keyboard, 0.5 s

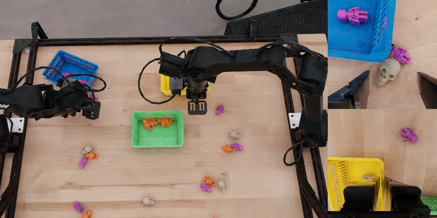R 88 957 426, 1 99 15, 1 15 -99, 5. L -265 971 394, 28 86 43, 94 -16 -30, 42. Camera 1006, -1 93 36, 100 1 0

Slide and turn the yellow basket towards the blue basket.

R> x5 L> d2 f8 w4
